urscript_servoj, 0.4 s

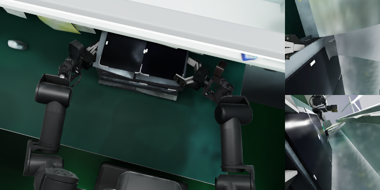R joints -30 -15 20 -74 -35 25 52, 565 -17 215, 34 94 -3, 86 -32 -39, 107. L joints -10 27 7 -101 15 36 -29, 582 325 192, 87 -35 -36, -38 -93 -1, 0. Camera 137 24 1300, 24 6 -97, 25 -97 0
servoj([-0.5300, -0.2625, 0.3415, -1.2957, -0.6049, 0.4288, 0.9123]) # right
rq_move(0) # right
servoj([-0.1690, 0.4655, 0.1258, -1.7580, 0.2633, 0.6334, -0.5047]) # left
rq_move(255) # left

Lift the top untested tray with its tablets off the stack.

servoj([-0.5282, -0.2611, 0.3441, -1.3391, -0.6132, 0.4284, 0.9146]) # right
servoj([-0.1650, 0.4582, 0.1313, -1.7939, 0.2738, 0.6241, -0.5150]) # left
